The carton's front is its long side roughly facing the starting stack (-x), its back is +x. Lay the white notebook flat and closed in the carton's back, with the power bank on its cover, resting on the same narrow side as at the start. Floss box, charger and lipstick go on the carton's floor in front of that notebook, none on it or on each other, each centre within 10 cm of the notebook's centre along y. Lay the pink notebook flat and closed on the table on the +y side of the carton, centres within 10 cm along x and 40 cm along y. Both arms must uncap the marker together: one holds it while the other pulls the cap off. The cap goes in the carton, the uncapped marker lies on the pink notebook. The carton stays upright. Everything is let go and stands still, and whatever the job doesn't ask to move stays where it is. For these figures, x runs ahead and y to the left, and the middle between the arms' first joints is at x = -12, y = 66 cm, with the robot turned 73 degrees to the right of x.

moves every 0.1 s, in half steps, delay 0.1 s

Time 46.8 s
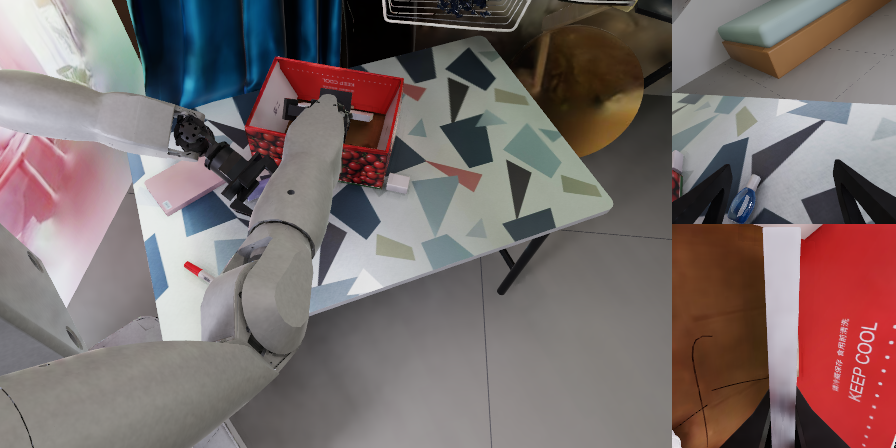C559 R502705448508567574514426566021e473643304 L476695377578527443437532429072e332645400

R494504501
R494502501
R494502501
R495506494493500502516
R494510488489500504516
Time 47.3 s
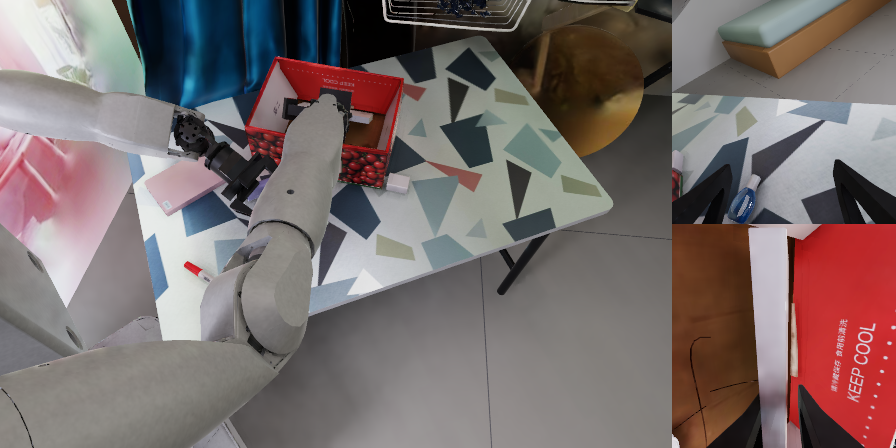C559 R501705448508568573514427567028e473643304 L476695377578527443437532429072e332645400

R494512482485500503530
R496510479485500503522
R499506482485500503527
R504508482486502502517
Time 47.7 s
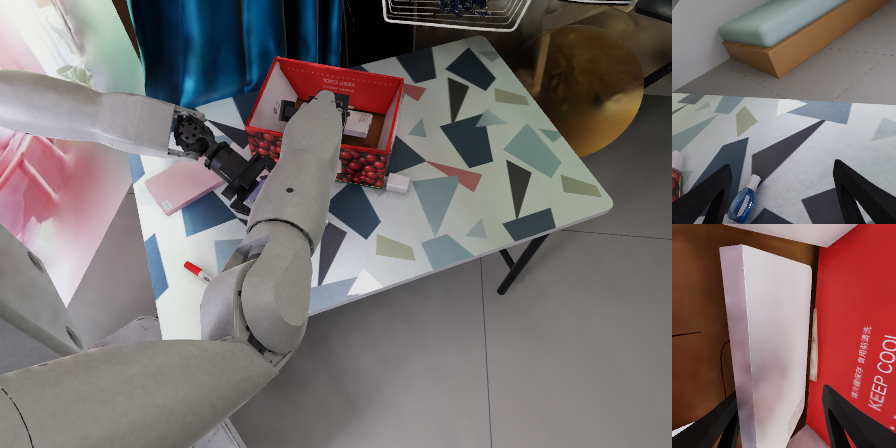C559 R499707444505575566516435574064e474642304 L476695377578527443437532429072e332645400

R504502482492502501510e519492492
R504496482e524498483
R506494489
R519502489
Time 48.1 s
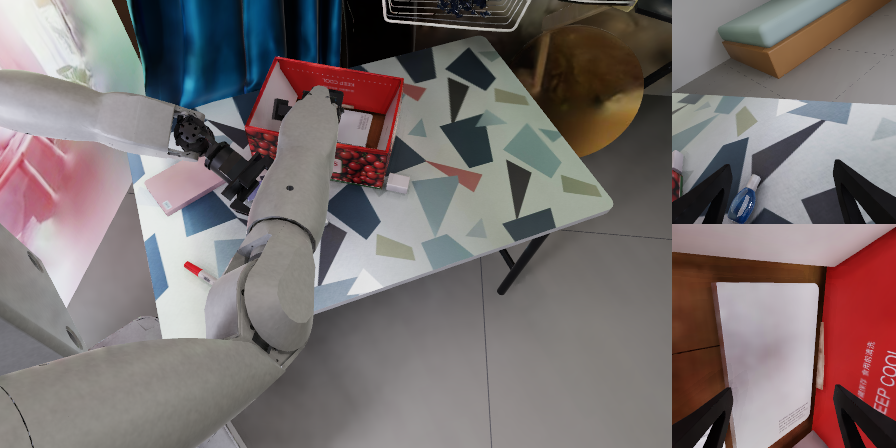C559 R496705444503577564516436575073e475642304 L476695377578527443437532429072e332645400

R516508490
R512508491
R511506493
R508506493
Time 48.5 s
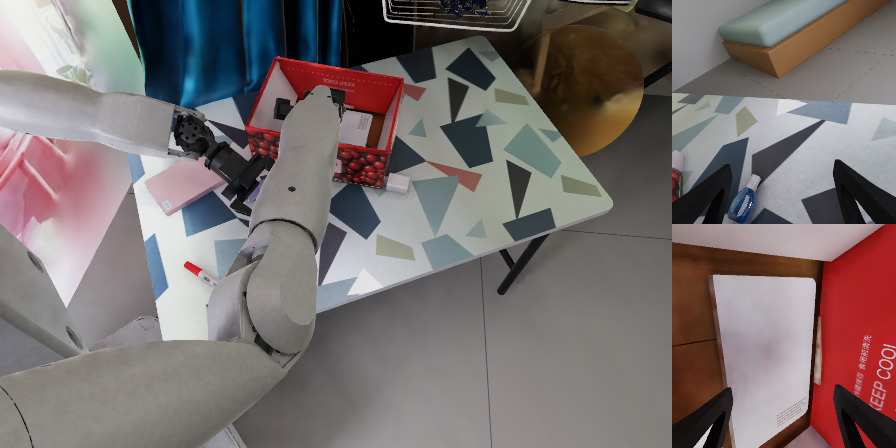C559 R497706443504577564517437576073e476642303 L476695377578527443437532429072e332645400

R506504495
R502502497
hold
hold
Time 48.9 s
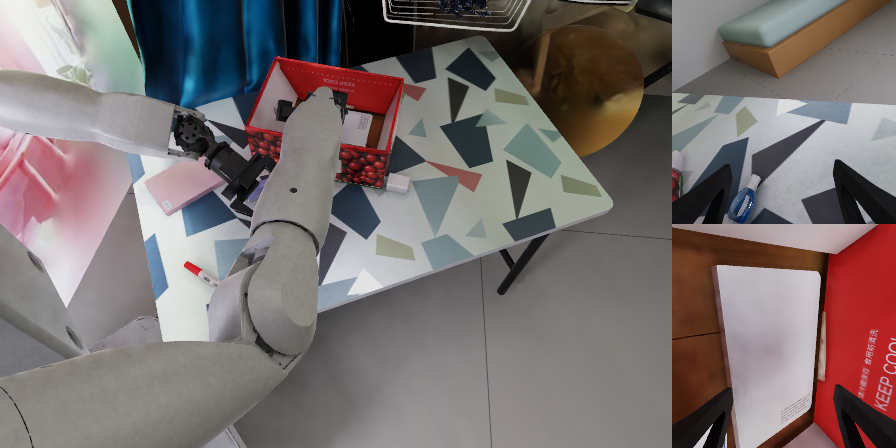C559 R498706442505578563517437576073e476642303 L476695377578527443437532429072e332645400

hold
R500478503
R499458504500502503500
R505422504501510511500
R510394503504518518500
R524388473509520525500
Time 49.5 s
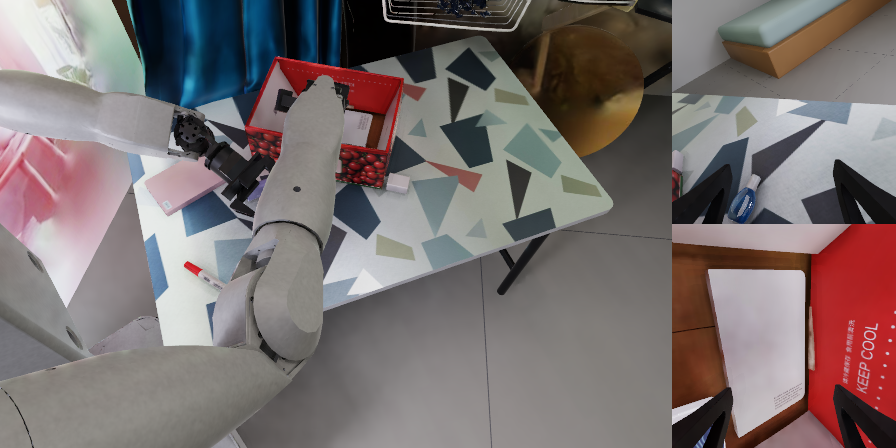C559 R499695442504579562527440575073e479642299 L476695377578527443437532429072e332645400

R536398437511520529500
R554434398511518531500 L503500500516504495500
R561472373509518530500 L507500501531506489500
R559496363509518530500 L514494498549506485500
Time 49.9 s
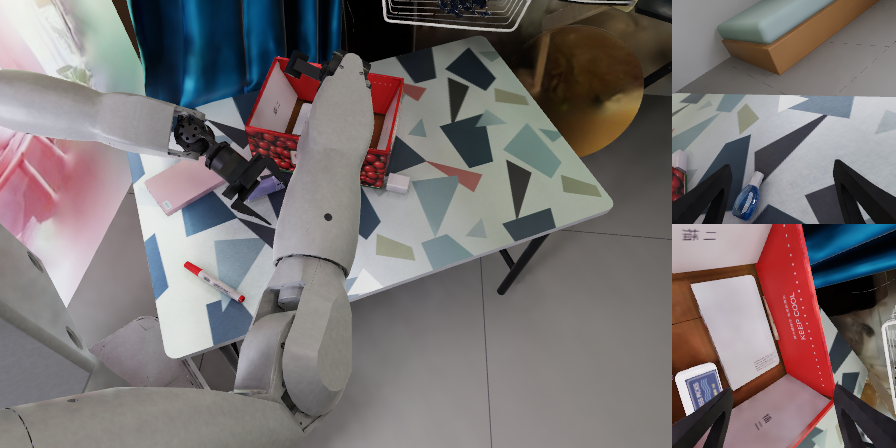C559 R507674428496572570548440564073e486646284 L478696378578530445437542434072e332644400

R550504364512516530500 L518492496558506484500
R547514369515516529500 L516496492564506486500
R545526370515518529500 L521496496564504489500
R544542369513518528500 L525492497566500493495
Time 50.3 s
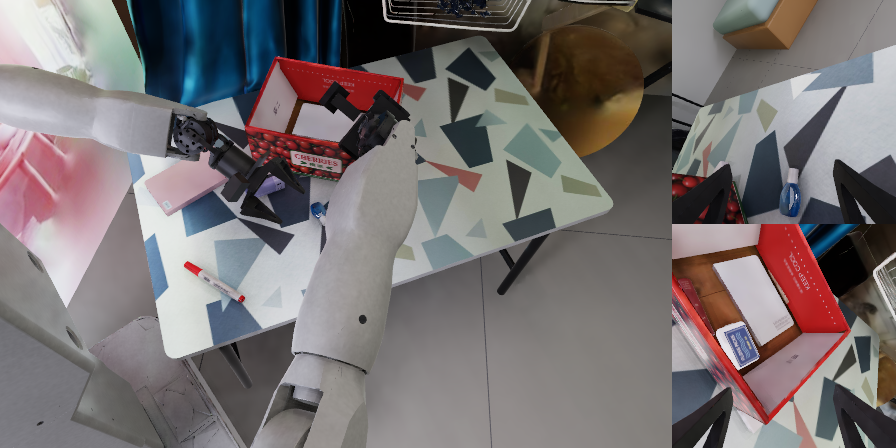C559 R519673403492562578567446551073e487654260 L482695377580544459441572462072e334643402

R541552370512516527500 L531488496566496493495
R538558373512514524500 L539484495566492496494e526514493
R539558376512514524500 L543484493565490498500e539522490
R538558377511514521500 L554482486560482504500
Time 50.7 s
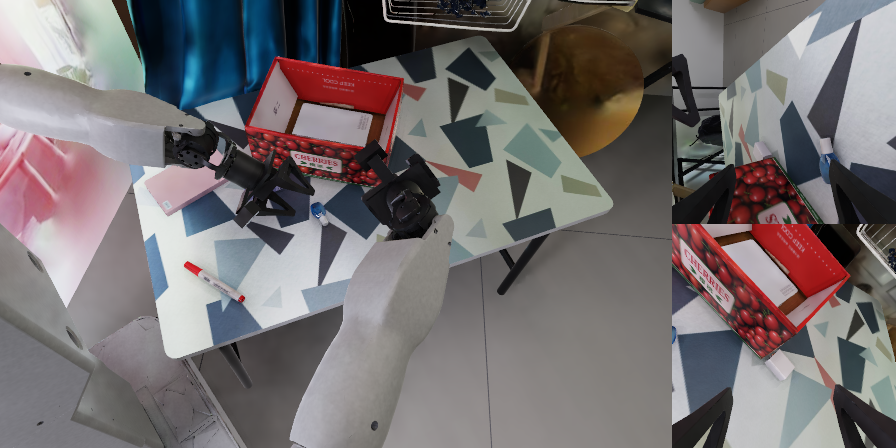C559 R528682379490553584581455538073e481660238 L489693380583556490444583498065e339645402

R538558377511514521500 L562482485558476507500
R534556385509512517500 L574476497548468510494
R517538432504506511500 L561474497526478505494
R515534438504506511500 L561478500519476508500
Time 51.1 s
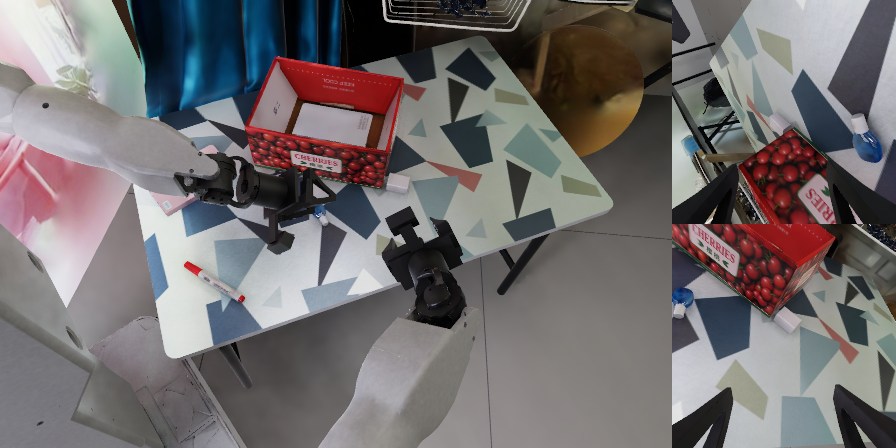C559 R537692357492548587588463528073e476661223 L500690376577559522437576514059e354650399

R511510466505504506500 L540492511517478508500
R510512462505504506500 L561496520507462513500
R513522454503504505500 L582492518499448517500
R507516468503502505500 L596498529486436522500e662528419
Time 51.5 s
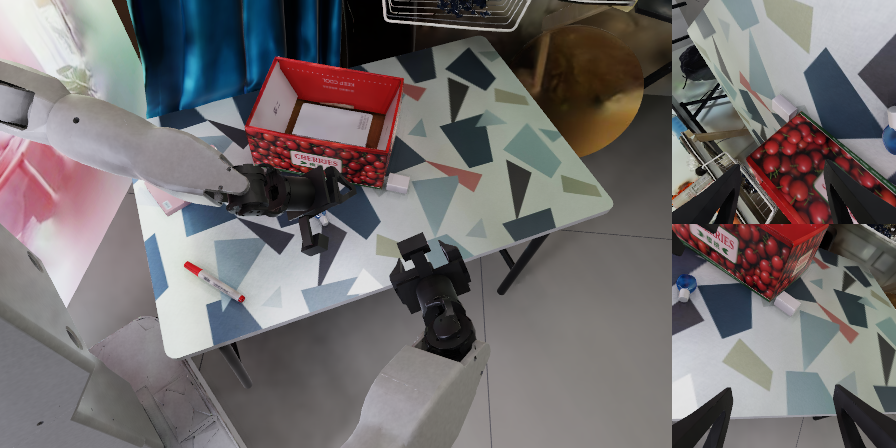C559 R538692351492543590590465525073e474661218 L507691382563565543427568504059e370653394

R504514482 L607496535472432519500e668524402
R496502499 L600508545455428518500e661520392
R495494506 L593524550444424520500e661508387
R496494505 L587530550431424517500e659496388
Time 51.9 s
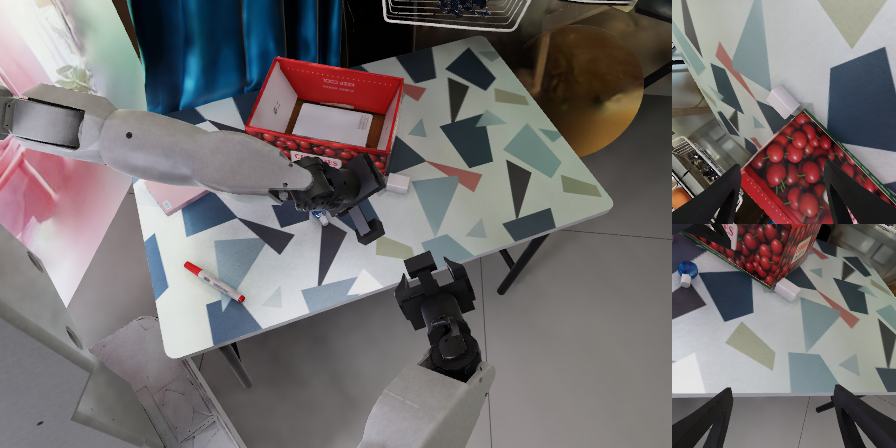C559 R540695347493544589591467524073e474661216 L520691390543575550426561473059e391655383

R498496503 L586534549423424514500e660482389
L577540547417426512500e658466398
L571546545413428511500e656448411
L559544536420438508500e639440429
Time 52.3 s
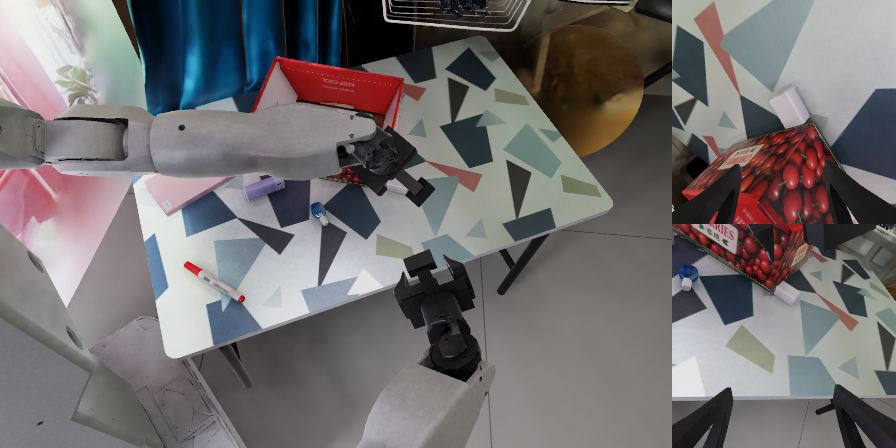C559 R540695348493544590591466524073e474661216 L531694401525590535440543433059e410652372

L552540525427446506500e623432449
L535528504451466505500e583450468
L521514489478486503500e541472484
L509502485
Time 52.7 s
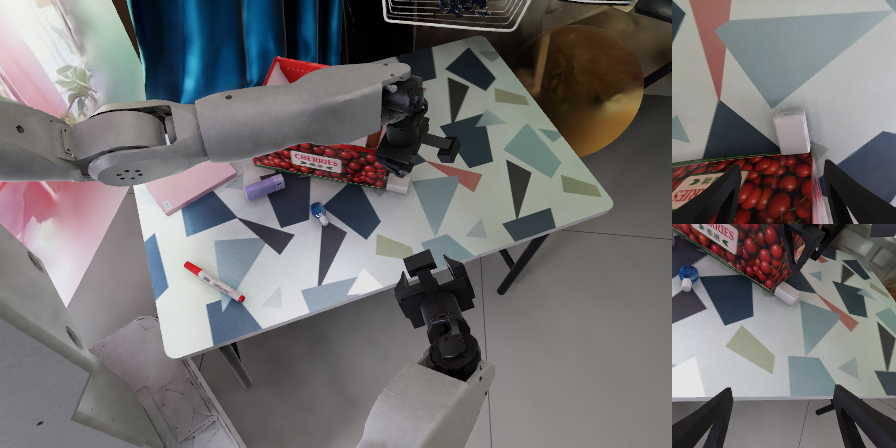C559 R540695348493544590591467524073e474661216 L537698406516598510458516410059e425645365

L501506488
L497504498
L496504499
L497504498
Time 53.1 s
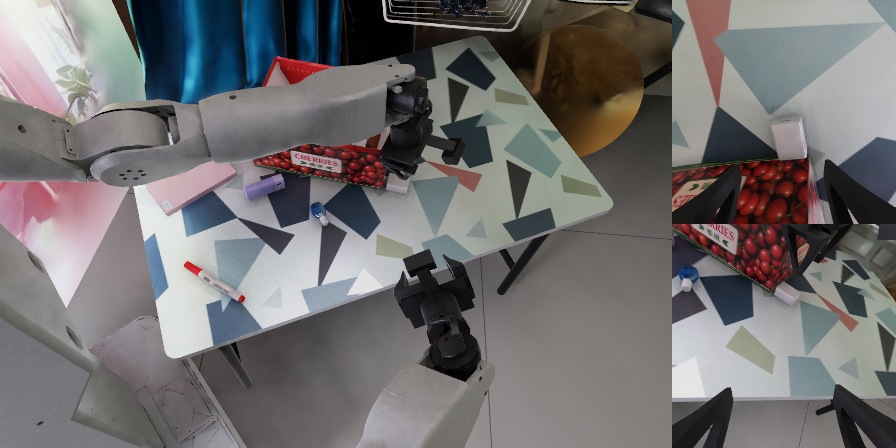C559 R540695348493544590591467524073e474661216 L537698405517598510458516411059e426644365

L497506498
L497504498
hold
hold
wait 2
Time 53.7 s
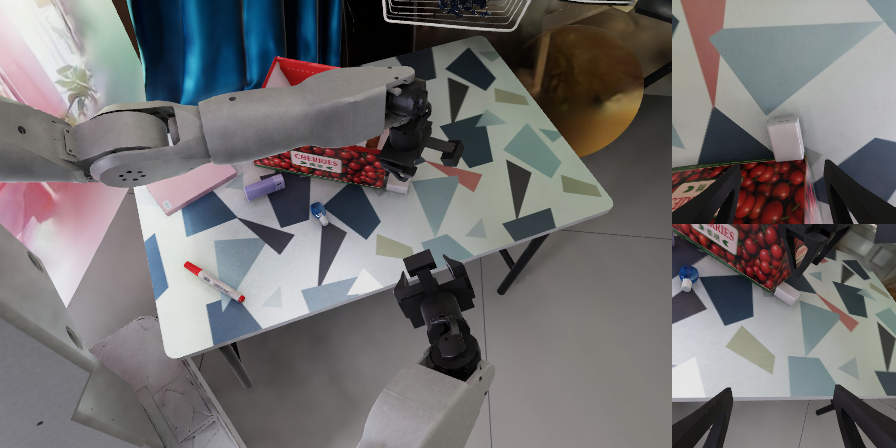C559 R540695348493544590591467524073e474661216 L537699404516598509458516411059e427643364

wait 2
L508520503502498504500
L515538507504498508500
L515556507505496514500
L517554498503498512500
L512542497502500507500
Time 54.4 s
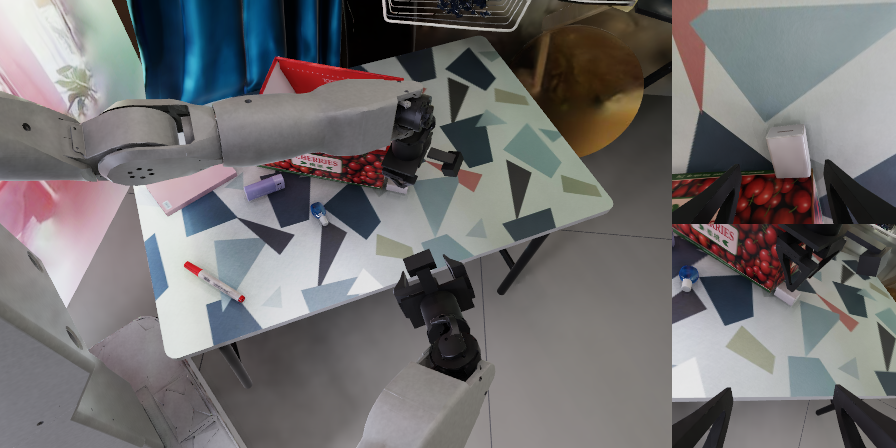C559 R540695348493544590591467524073e474661216 L538710407508599514459516410059e432639362

L504534498502500504500
L498526499
L494524501
L497514500
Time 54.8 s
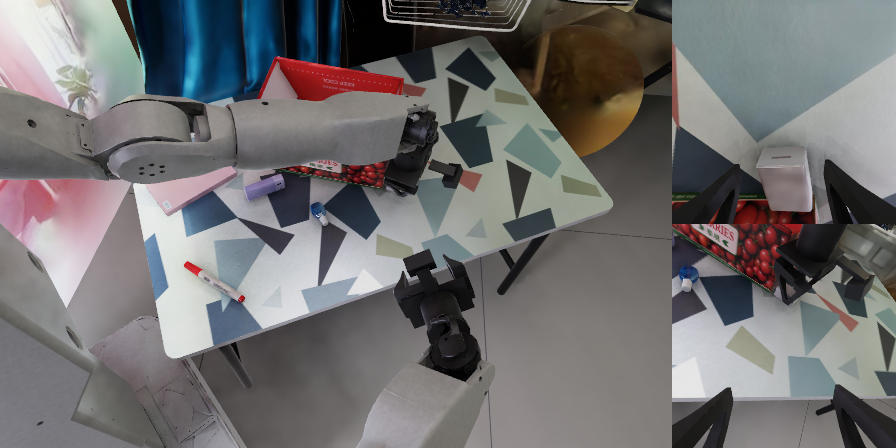C559 R540695348493544590591467524073e474661216 L537716407506599515459516410059e437635360

L501506498499500502500
L502504497499500502463
L502502497500502500463
L506498499501502498476
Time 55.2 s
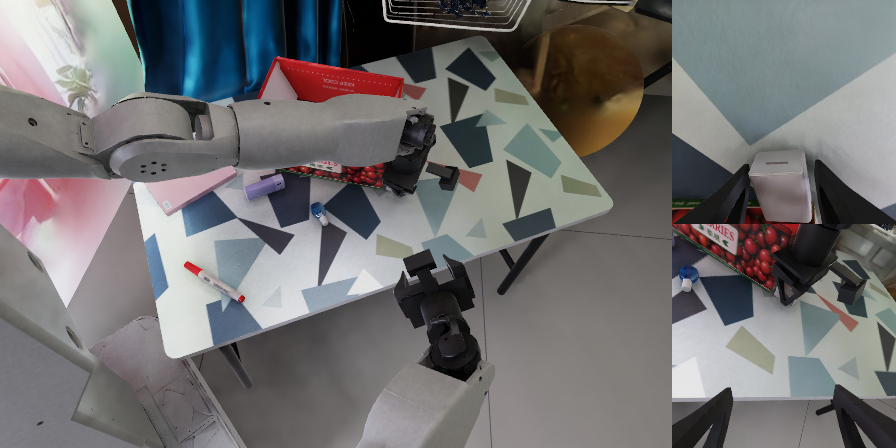C559 R540695348493544590591467524073e474661216 L537718407505599515459515410037e438634360

L503500500500502500485
L503500500500502500485
L503498500500502500485
L504498498
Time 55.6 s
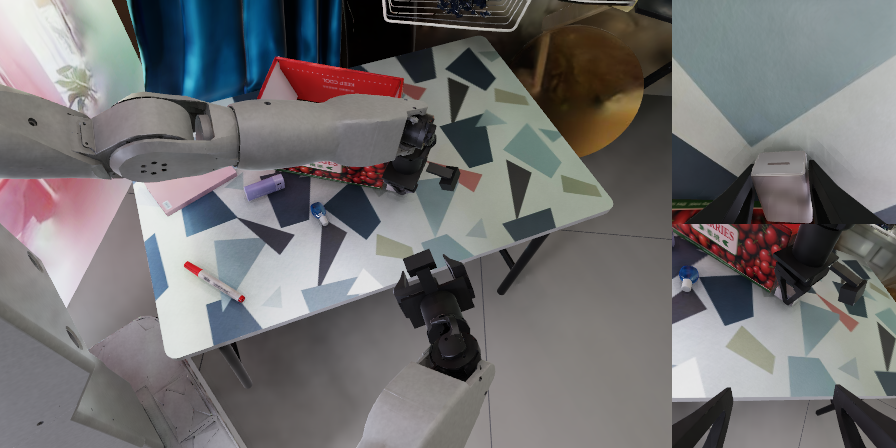C559 R540695348493544590591467524073e474661216 L537718407505599515459515410037e438634360

hold
hold
hold
hold
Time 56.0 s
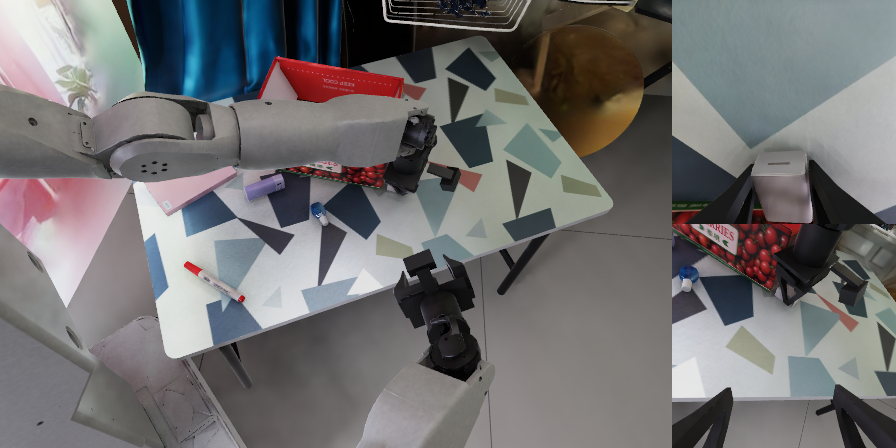C559 R540695348493544590591467524073e474661216 L537718407505599515459515410037e438634360

hold
L503478500500500497490
L507460498500502497490
L517428498499508492490
L522412502500514487490
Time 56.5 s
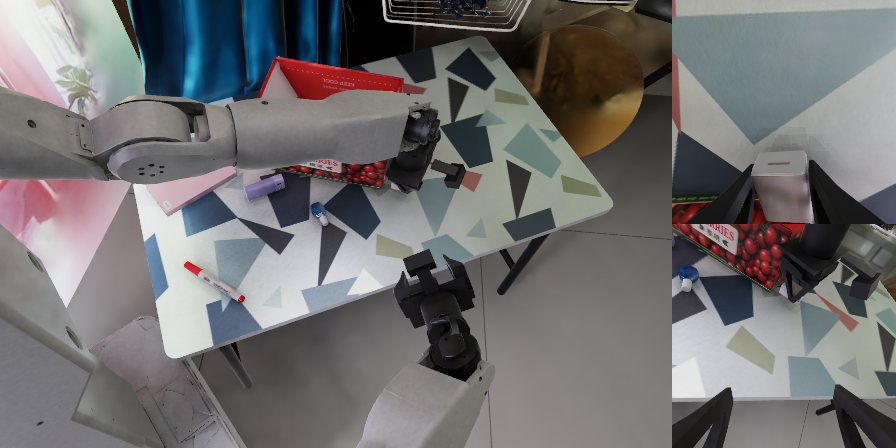C559 R540695348493544590591467524073e474661216 L540710404508599512456514411037e435636361

L521392512499516482490
L516384518500516480490
L487390536499506479490
L462402552498496480490
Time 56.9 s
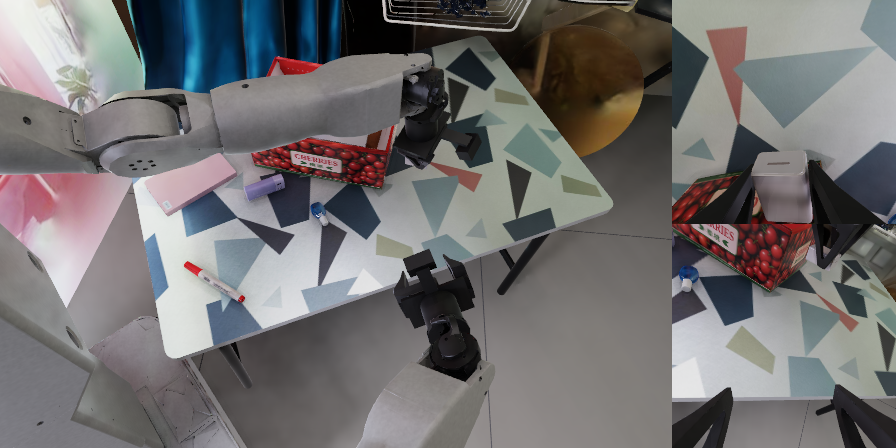C559 R540695348493544590591467524073e474661216 L544686406523597510450520416037e428641367

L420452564492486484490
L391488575490482487490
L372530570486482492490
L368554559485482496490
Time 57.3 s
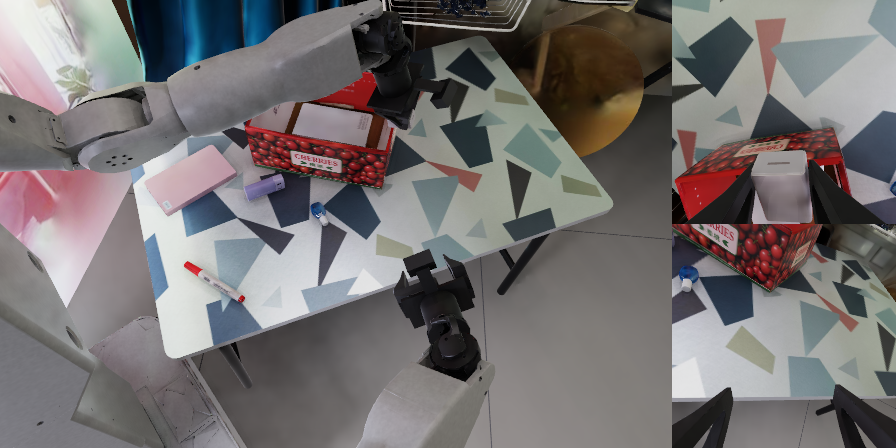C559 R540695348493544590591467524073e474661216 L528677418534594506460520411037e413649373

L384554544485484496490e415558485
L397552534487488497490e430548476
L428540517488492499490
L449530503490496500490
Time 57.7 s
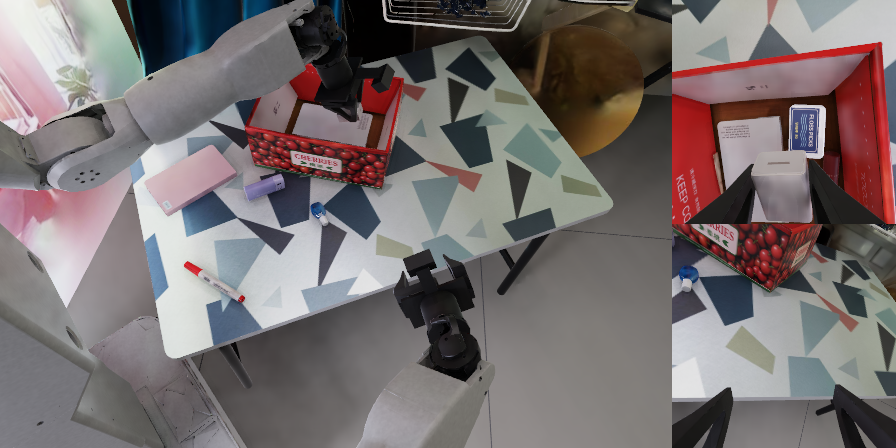C559 R540695348493544590591467524073e474661216 L508687428535594501471512405037e399658373

L473514499493498499490
L486504502
L494500505
hold
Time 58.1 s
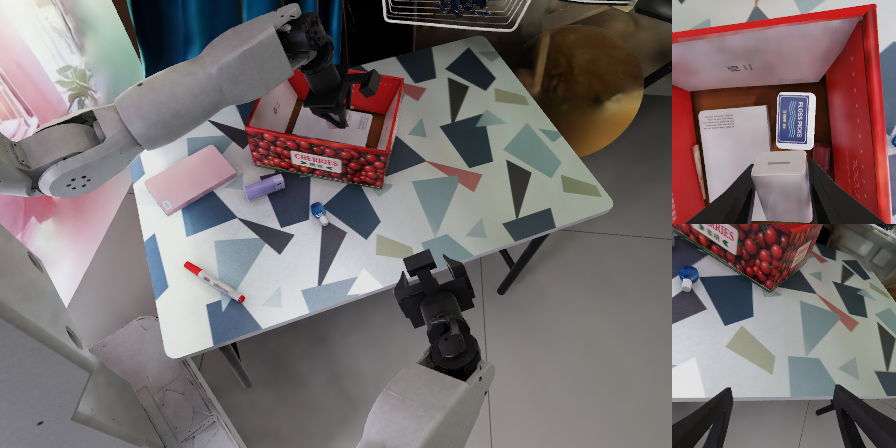C559 R540695348493544590591467524073e474661216 L505689427536593498471509405037e396660372

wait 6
L488524503501500508490
L475546509500500516490
L466564514501500521490
L465572513500500523490
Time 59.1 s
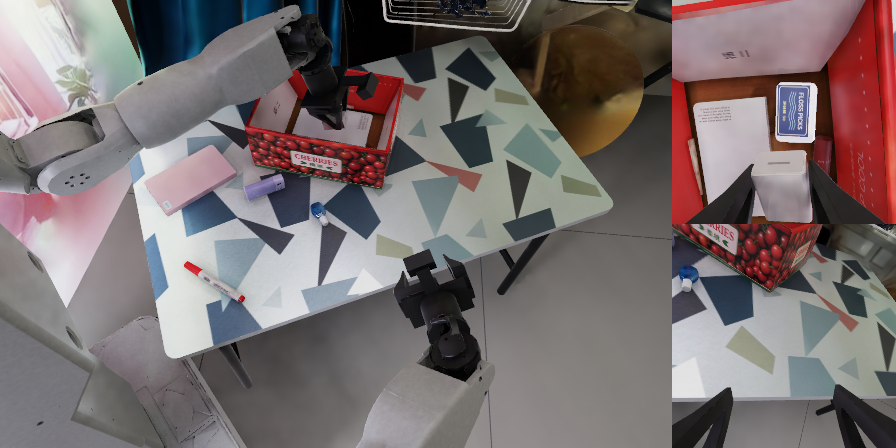C559 R540695348493544590591467524073e474661216 L501695428529596498470507405037e395659373

L471566511500500520490e509498495
L479560511499500517490e516498492
L489552504500500513490
L496542499500500510490
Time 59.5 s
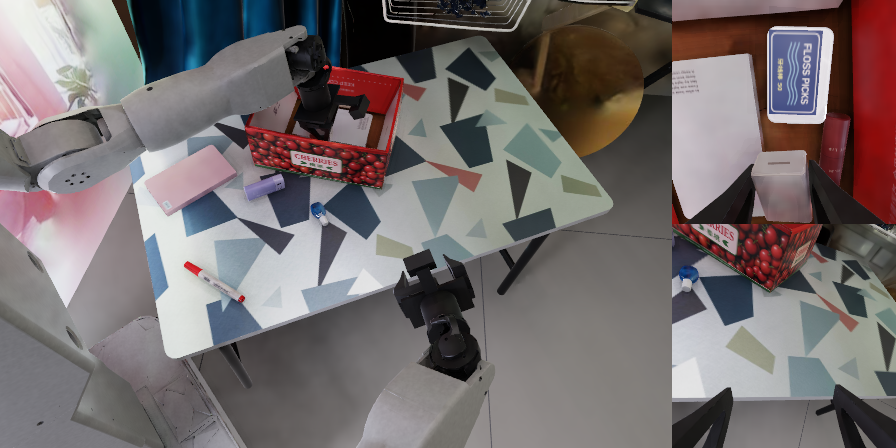C559 R540695348493544590591467524073e474661216 L495708431516599497470502405037e395659374

L498530499501502506490
L501522498500502503490
L504514498
L505510497e518500484
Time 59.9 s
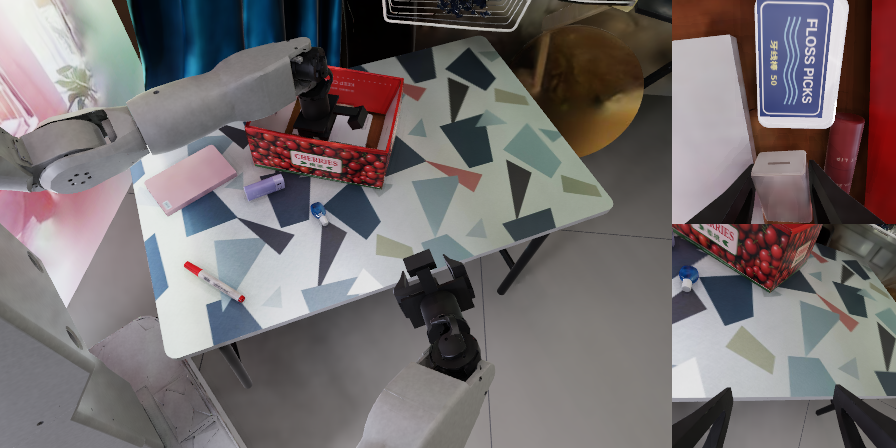C559 R540695348493544590591467524073e474661216 L494712431513599498469502405037e397659373

L505506497500500503490e519500482
L506506492
L505506491499500502514
L504502495500500500509
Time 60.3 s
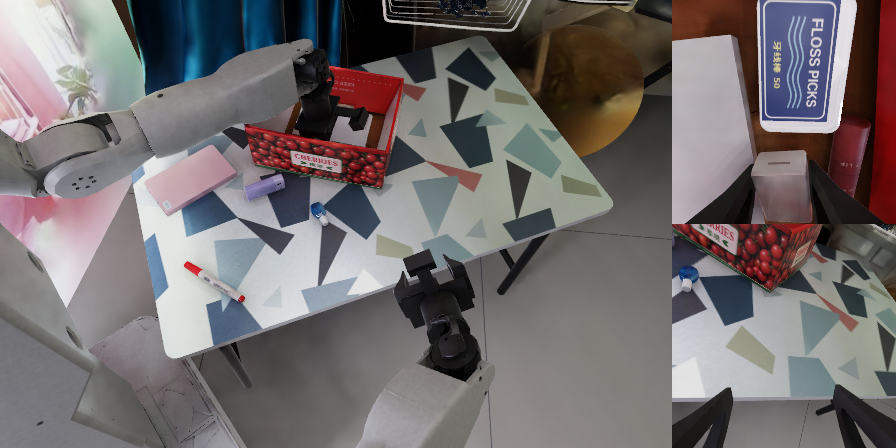C559 R540695348493544590591467524073e474661216 L495713431512599498470502405038e399659371

L504500498500500500507
L505500497
L505502497
L502500497
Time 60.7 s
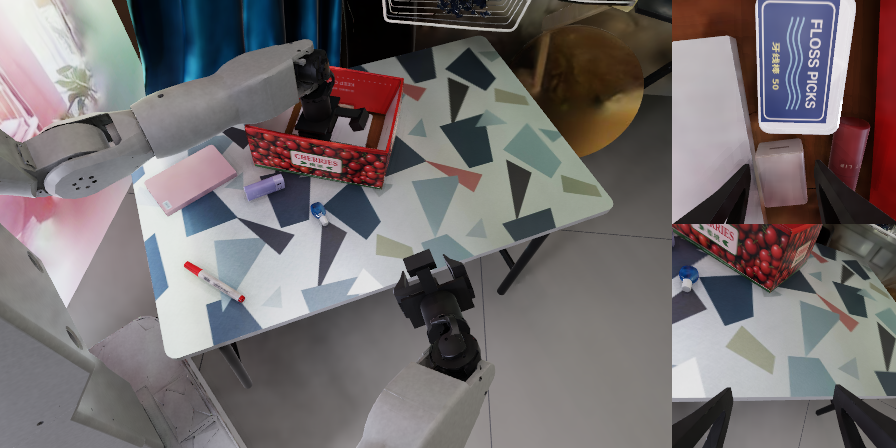C559 R540695348493544590591467524073e474661216 L495713431512599498470502405045e399659371

hold
hold
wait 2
L499480502501504498500
L499458502504508498500
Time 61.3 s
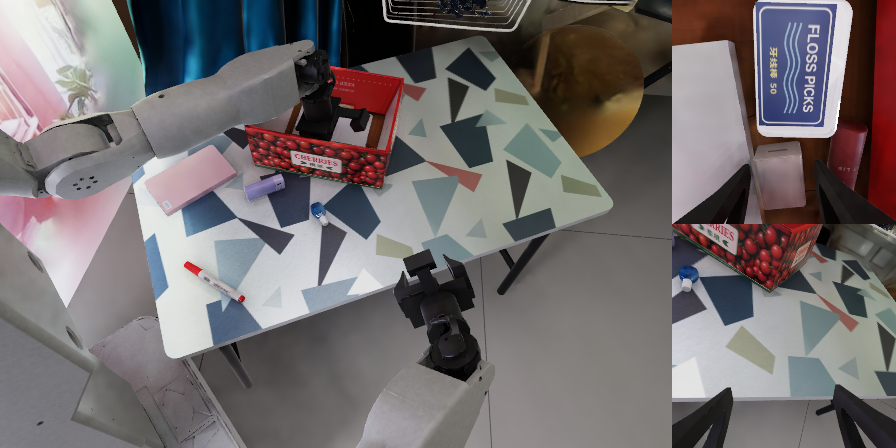C559 R540695348493544590591467524073e474661216 L495713430512599497469501405045e398659372

L494426505514526495500
L485406513523542493500
L475404513529556492500
L464416507531562493500
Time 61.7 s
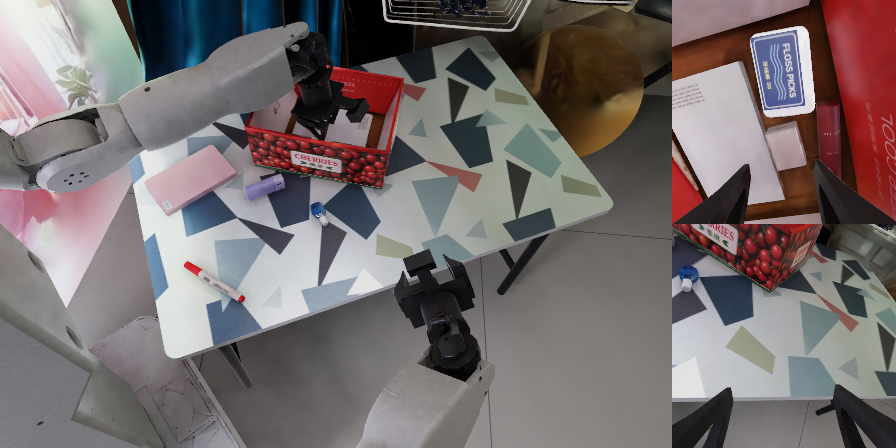C559 R540695348493544590591467524073e474661216 L495695431518598506445515418045e391659376

L458432495528566499500
L455444486527566501500e411488562
L455456480526566503500e407480567
L448462479528570504500e403474566
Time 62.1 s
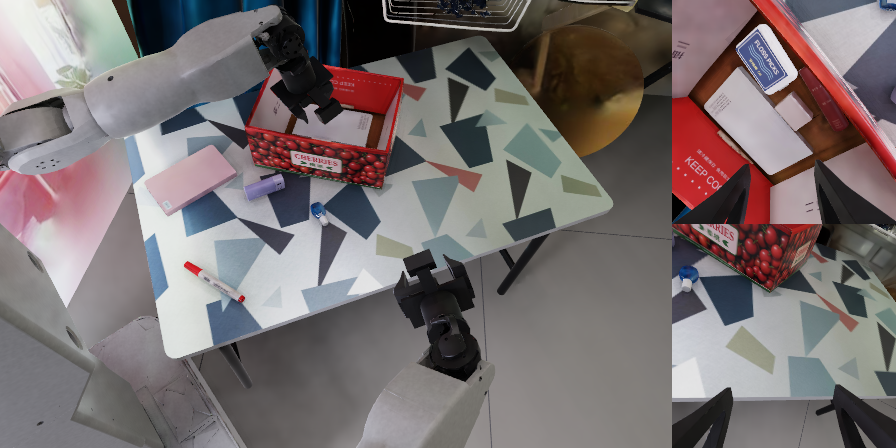C559 R540695348493544590591467524073e474661216 L489684426524596514416528453045e377658384

L441470474528574507505
L442482467527572508505
L444498459524568508505
L444506454524568508500e411460549
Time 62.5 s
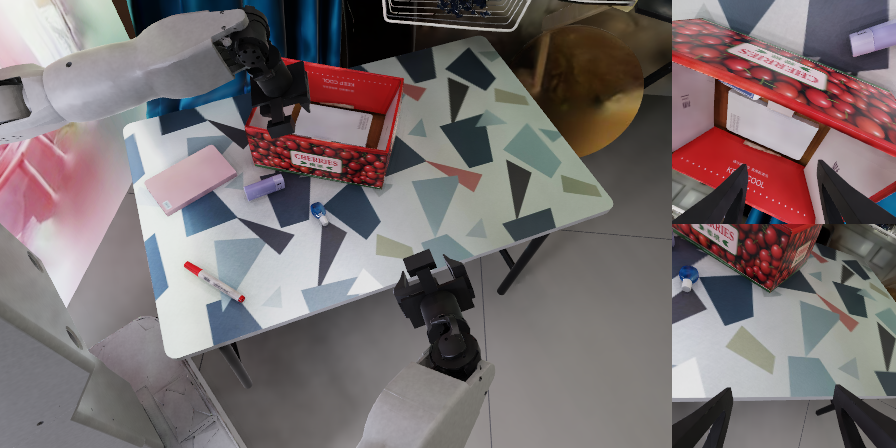C559 R540695348493544590591467524073e474661216 L480679419529594519404528506050e360653394

L443516453523568510500e412454551
L440522456524572511500e416452546
L441530464524570508500
L443540466523568510500
